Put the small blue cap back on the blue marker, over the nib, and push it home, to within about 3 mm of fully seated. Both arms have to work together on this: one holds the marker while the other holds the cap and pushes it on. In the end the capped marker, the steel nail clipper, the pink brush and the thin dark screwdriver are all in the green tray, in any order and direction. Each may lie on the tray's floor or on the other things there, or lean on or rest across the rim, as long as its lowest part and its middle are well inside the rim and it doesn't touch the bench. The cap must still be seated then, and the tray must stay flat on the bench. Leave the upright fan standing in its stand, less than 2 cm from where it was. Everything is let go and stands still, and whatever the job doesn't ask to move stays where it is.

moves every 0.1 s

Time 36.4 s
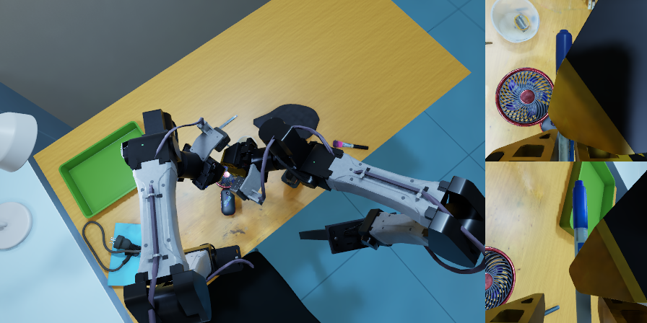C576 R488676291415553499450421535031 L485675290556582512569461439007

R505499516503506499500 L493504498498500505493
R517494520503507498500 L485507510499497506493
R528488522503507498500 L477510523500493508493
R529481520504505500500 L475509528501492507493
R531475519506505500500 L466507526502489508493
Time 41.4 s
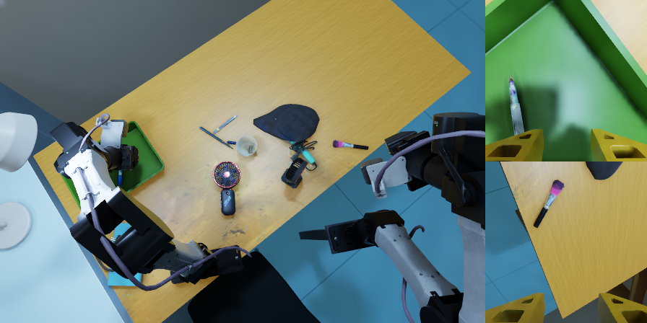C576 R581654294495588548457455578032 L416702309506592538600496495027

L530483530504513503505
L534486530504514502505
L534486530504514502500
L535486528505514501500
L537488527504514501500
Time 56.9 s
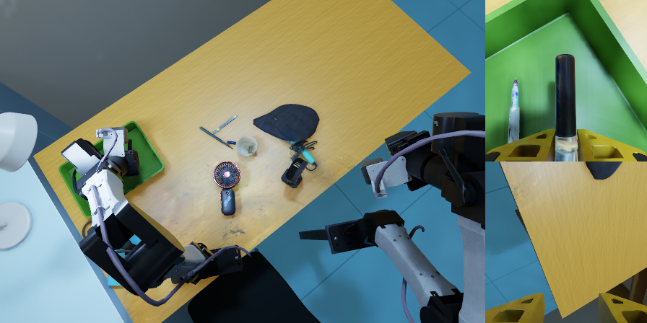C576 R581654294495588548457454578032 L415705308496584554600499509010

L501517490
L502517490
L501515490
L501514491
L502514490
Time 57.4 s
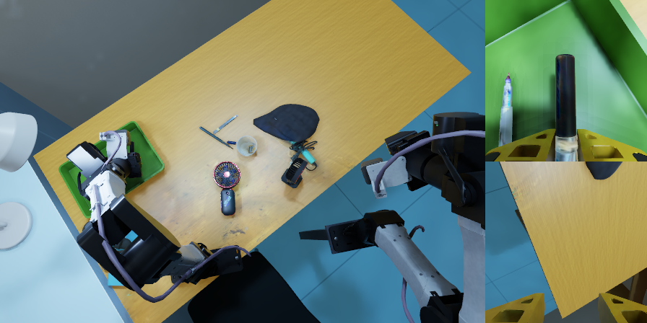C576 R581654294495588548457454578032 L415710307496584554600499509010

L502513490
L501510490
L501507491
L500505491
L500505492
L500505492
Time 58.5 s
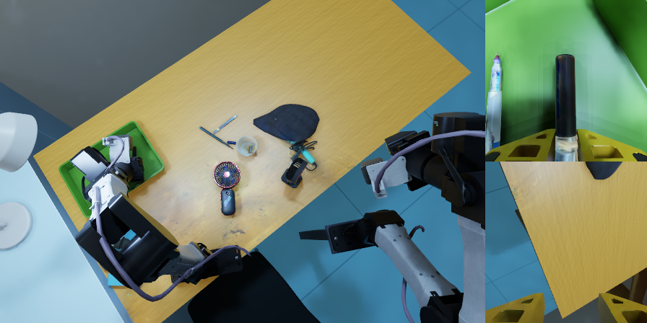C576 R581654294495588548457454578032 L415713305496585552599498511010

L499497500
L500497500
L500497501
L499497501
L499496501
L499496501
L499497501
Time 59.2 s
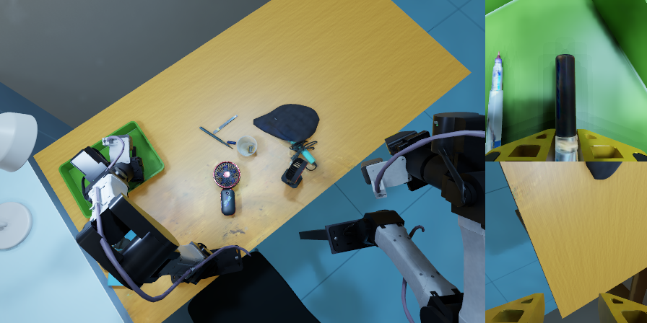C576 R581654294495588548457454578032 L415713305495585553599499511010

hold
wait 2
L500499501500500500518
L500499501500500500518
L500479498500500500514
L500459495
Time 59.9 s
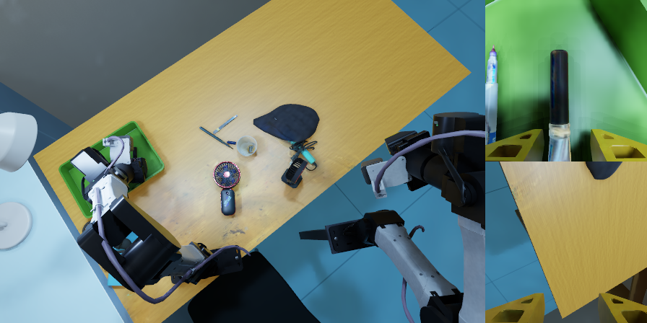C576 R581654294495588548457454578032 L417711303498586550599496511027

L505451507500499498500
L508453523501498496500
L518472531498497492500
L527487534496497489500
L529496534494495488500
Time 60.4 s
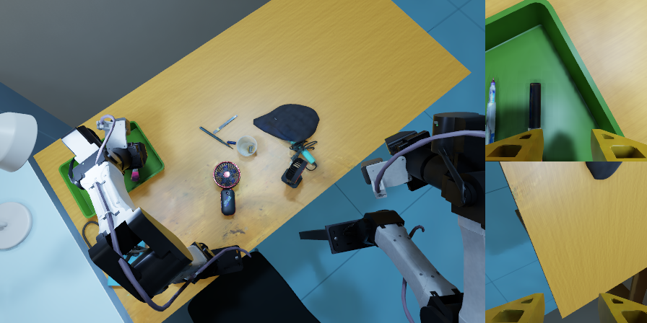C576 R581654294495588548457454578032 L423696310503587550599489513027

L530503531491494487500
L533506528489493488500
L533504527489493490500
L535502522486492492500
L536502517483491494500
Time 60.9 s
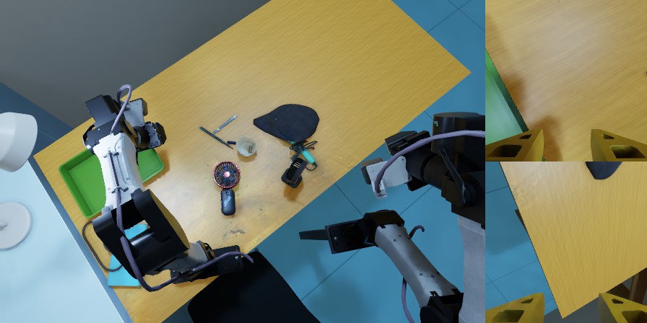C576 R581654294495588548457454578032 L437695320513592537595478520027

L534501507480490500500
L529500499478490504500
L519497488477491510500
L510495483478493514500
L501491479479495518500
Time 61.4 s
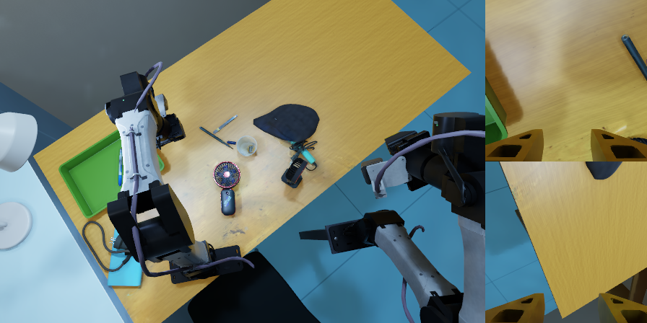C576 R581654294495588548457454578032 L450690315507599511594490532027

L496488476480497520500
L494483479482497521500
L494480481482496522500
L499483499488489517500
L504491516493483512500
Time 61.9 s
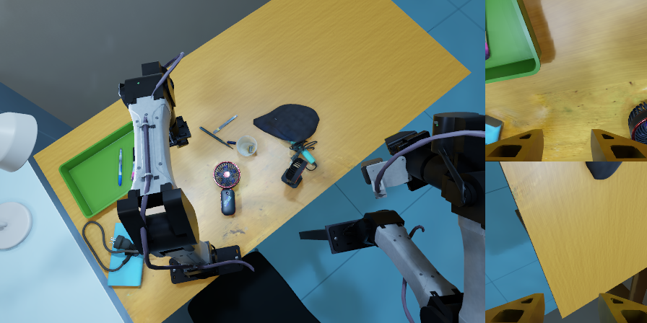C576 R581654294495588548457454578032 L451681307487598488591517537027

L509505529498478505500
L514514534501476499500
L518518536502476494500
L522520536503476490500
L526522537503477487500
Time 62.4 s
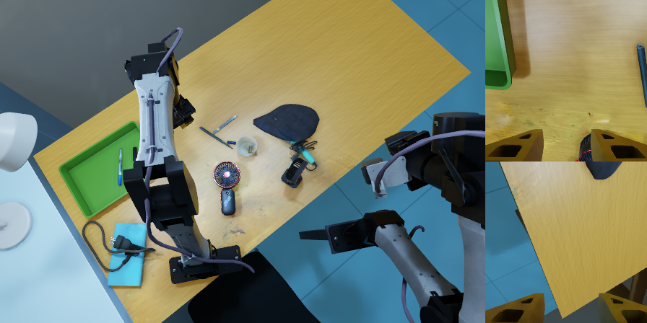C576 R581654294495588548457454578032 L454684320493599489577512563027

L527523536503478486500
L522518527501484489500
L521519523500486489500
L520519523500487490500
L520520523500487490500
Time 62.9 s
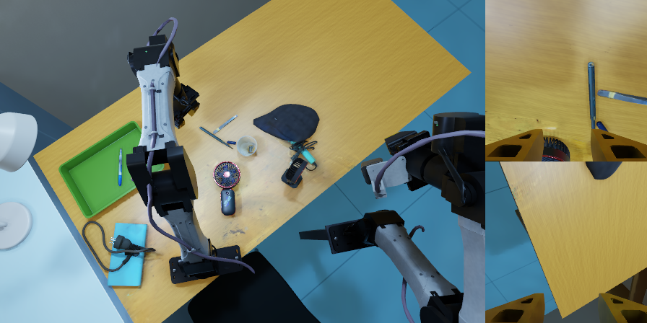C576 R581654294495588548457454578032 L459688330507600494563500578027

L517519517499490492500
L515519508497493493500
L512518503497496495500
L511520500496498496500
L510523495494498496500
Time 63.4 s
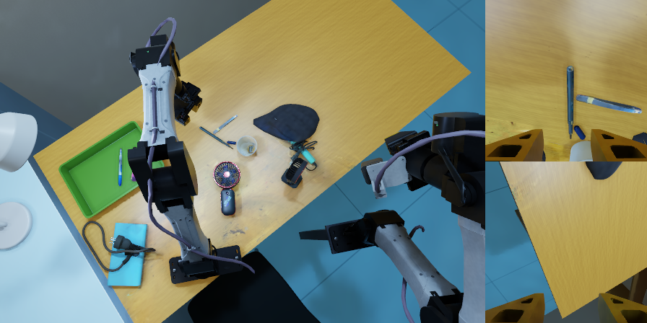C576 R581654294495588548457454578032 L461691333513599497556495583027

L510522494493499497500
L509521494494499497500
L509522494494499497500
L509520494494499497500
L508516496495500498500
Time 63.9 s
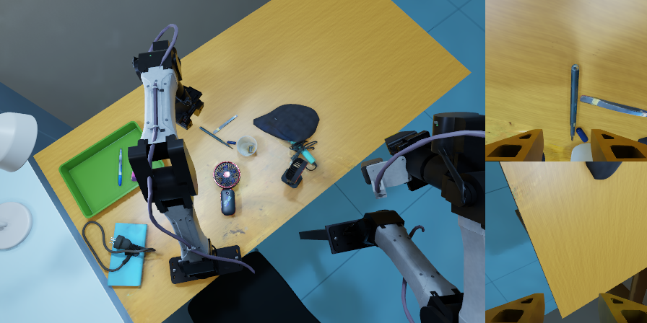C576 R581654294495588548457454578032 L462695331514599495554497584027

L507513497496500498500
L507513497496500498500
L507513497496500498500
L507512498496501498500
L506511498496501499500
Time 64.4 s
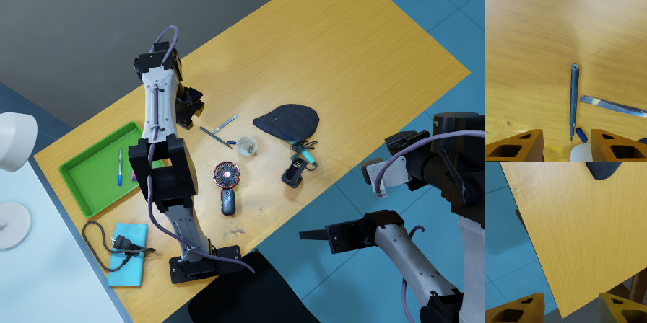C576 R581654294495588548457454578032 L463696331515599493554497584027

L505510498497501499500
L503506499
L501502499
hold
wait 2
L503513500499501500500
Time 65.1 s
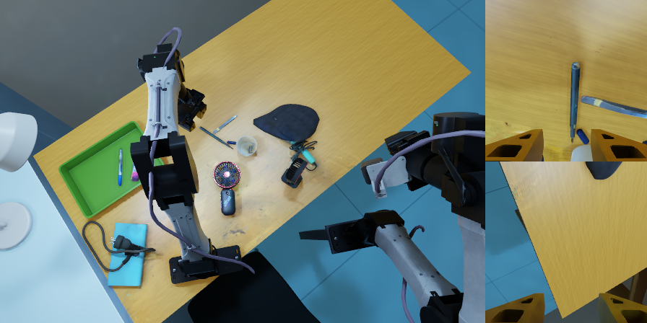C576 R581654294495588548457454578032 L464698331516598492554498584027

L505525500499502500500
L504522499
L504522496498502500500
L503519499
L503519499
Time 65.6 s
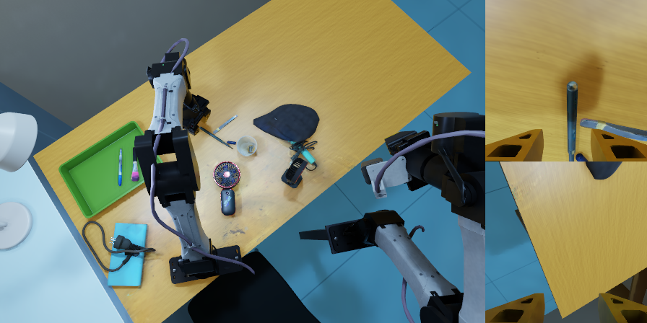C576 R581654294495588548457454578032 L466708331516598491556499583027

L502515498
L502513498
L501511498
L501510498
L501510498
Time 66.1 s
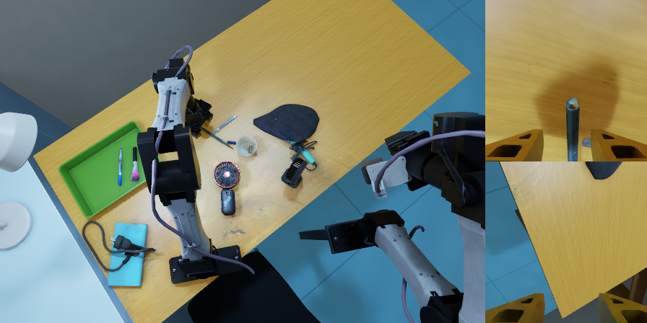C576 R581654294495588548457454578032 L467713330516598490557499582027

L501509499
L501509500
L501509501501501500500
L501506501
L501503499
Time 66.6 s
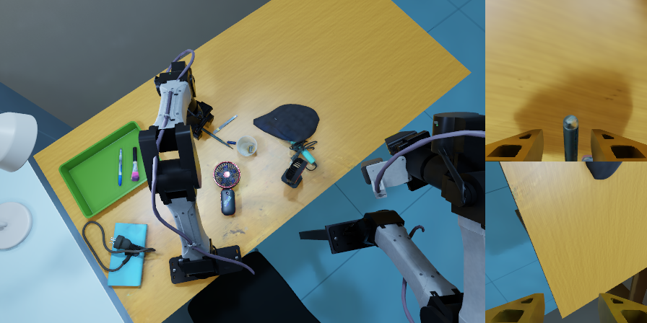C576 R581654294495588548457454578032 L467716331516598491557499582027

hold
hold
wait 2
R493496510497501502500 L500502500500500500493
R487492519495503504500 L500503500500500500493
R480489528494506507500 L500504500500500500488
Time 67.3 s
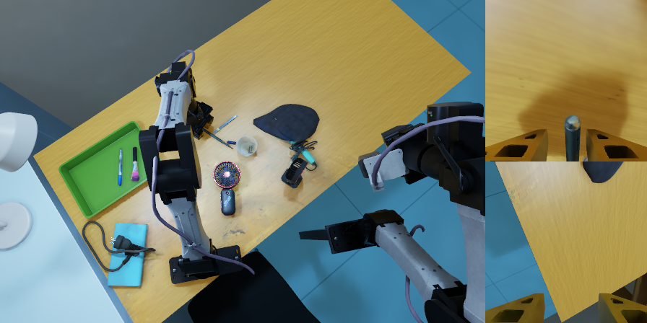C576 R578653298493590544458458580032 L467716330515598490557499582020

R477489530494509508500 L500504500500500500491
R474489530495511508500 L501504501500500500482
R473490530495511508500 L501503501500500499486
R471491529495512507500 L501503500500500499493
R470494528495511507500 L501503500500500499493
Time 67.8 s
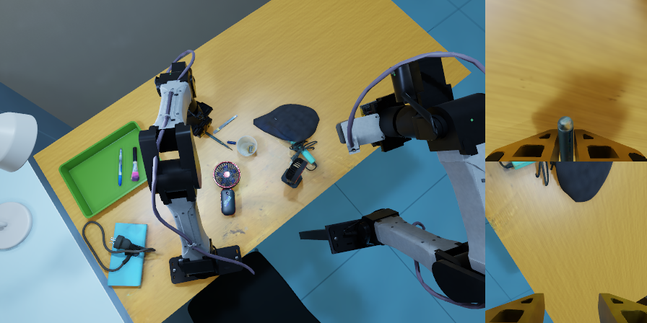C576 R568652310490593535467464587032 L467716330515598491557499582007

R472497523495511506500 L498488503500500499493
R474498519496510505500 L496474505
R477497516497509504500 L494463509
R475499516497508504500 L483459514504502501493
R473501517496508504500 L474460512505504501493
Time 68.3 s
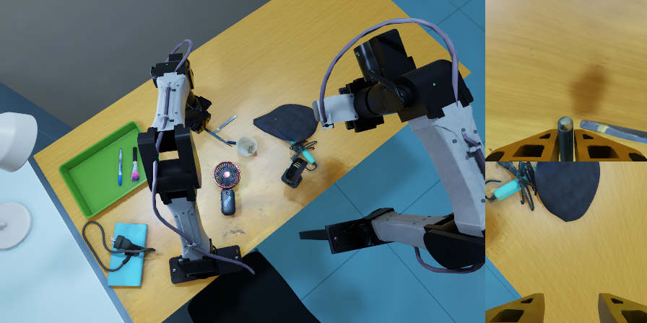C576 R555653319489595529477470592032 L466707331516598488558500582007

R477501513497507503500 L472468509505504501493
R474503513496508503500 L463479506505506502493
R470504514496508503500 L457486503504508503493
R464508516496509503500 L451491501503510503493
R463512515495509502500 L447494500502510504493
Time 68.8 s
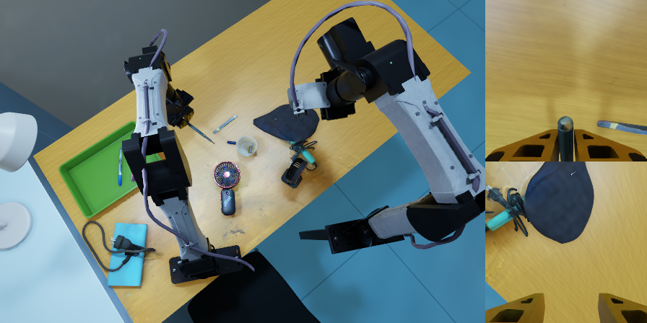C576 R543657325490597523484476596032 L454701332516598491563497578007

R462512513495510502500 L447496497502511504493
R462512512496510502500 L447495495502512504493
R462513509496510502500 L448494493502513504493
R463515508496510501500 L447494492502513505493
R463516506496510501500 L448495489501513505493
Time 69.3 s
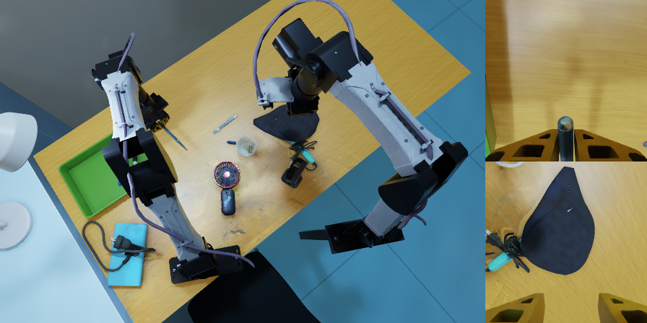C576 R527664329491598517493482598032 L436702329514599491571496570007

R463518504496509501500 L449495487501512504493
R463519502496509500500 L449495485500512504493
R463520502497509500500 L449494484500512504493
R464521500497509500500 L450494482500512504493
R465522499497509500500 L450495481500513504493
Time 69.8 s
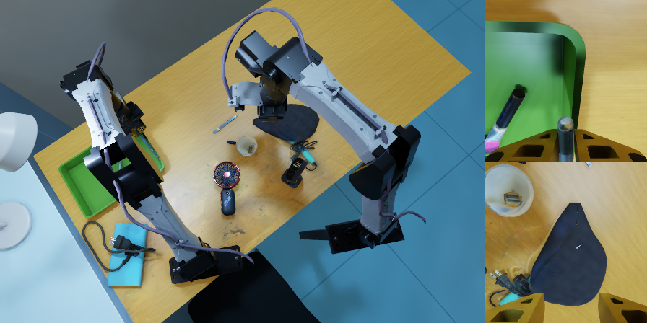C576 R513674329494599512501488599032 L419702323512599490579497562007

R465522497497509500500 L451495478499513504493
R465523496498509500500 L452495477499513503493
R466525494498509499500 L453495475499512503493
R466525493498509499500 L454494474499512503493
R466526492498509499500 L455494471498512503493
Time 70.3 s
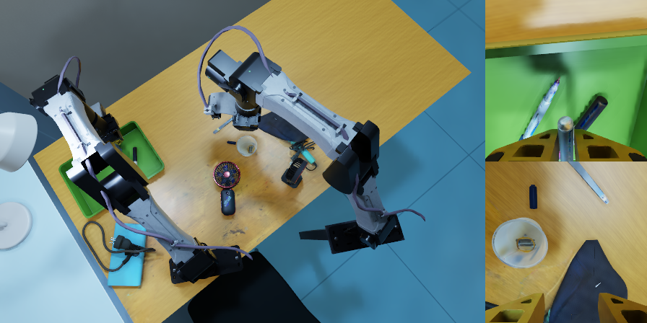C576 R499684326497600509508491599032 L403703314510599488585497552007

R468527491498509499500 L456494470498512502493
R472525490498508499500 L457496469498512502493
R476523490499507499500 L458497468498512502493
R482517493500506499500 L464504471498511502493
R485512496500505499500 L470510475498510502493
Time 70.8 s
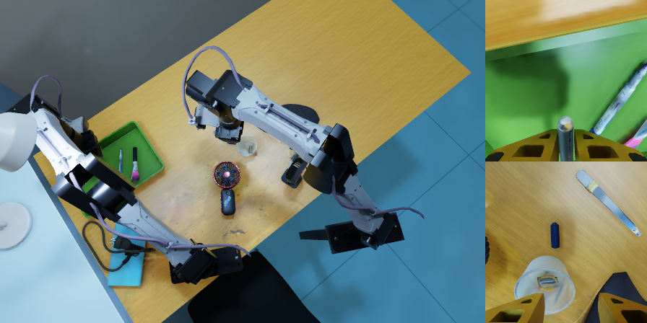C576 R490694322500600506515494599032 L390704304509599486591497542007

R488508498501504500500 L479511482498508502493
R490508498500503500500 L486512485497506501493
R492509496 L491512488497504500493
R491510496500502499500 L492512490498502501493
R491511495 L493512490
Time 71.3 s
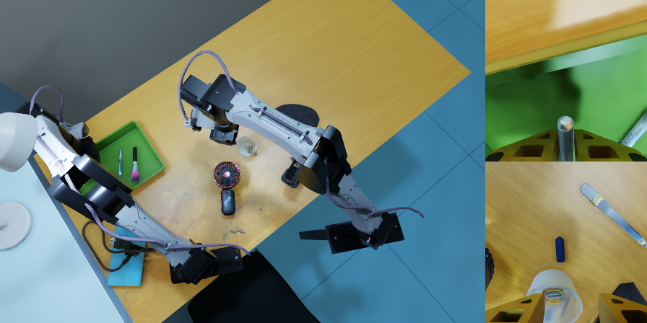C576 R487696321501600506518494598032 L387710302508599485593498537007

R490510495500503499500 L493511490
R490509496 L493509490
R491509496 L492509490
R493507497 L493505490
R495505498 L492500491
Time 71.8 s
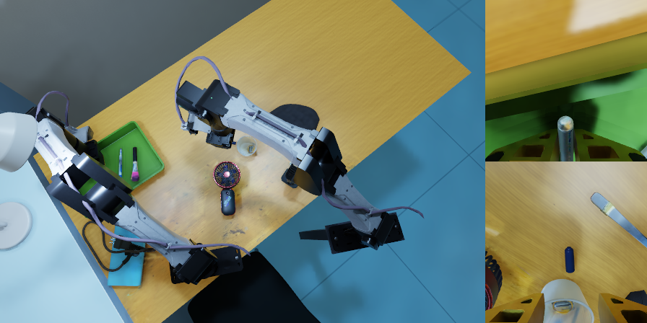C576 R485698320501600506519494598032 L388714301509598485593497536007

R496505499 L492497491498500501522
R496505500 L492497492498500502522
R497504500 L492485493505500503516
R497504500 L494474494511501504500
R497501500 L501470494518502503500
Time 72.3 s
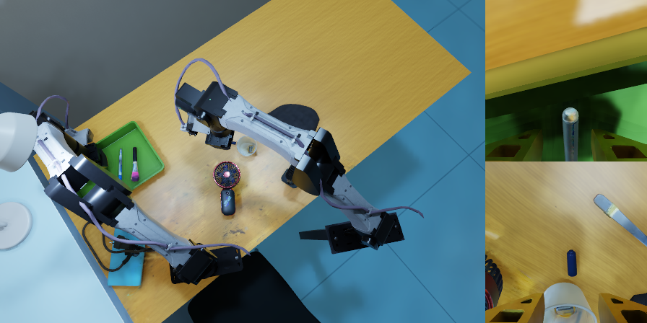C576 R485700319502600506520494598032 L387715300508599486593497536028

R498500501 L506468497523504502500
L513469499526506501500
L519472500527508501500
L523473500527509501500
L525472500527509501500
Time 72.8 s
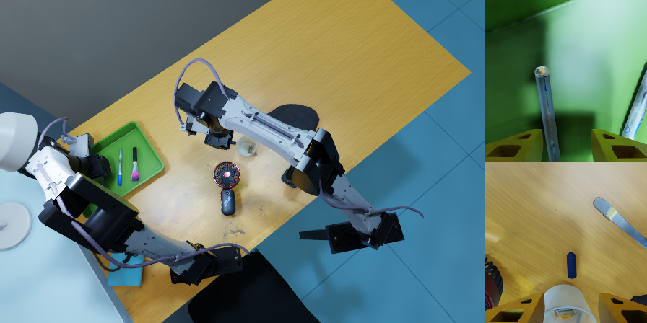C576 R484700319502600507520493598032 L393711297505598517595491528028

L525470500526509502500
L523470500524509503500
L519472501521508503500
L512476502515506502500
L509478502513505502500
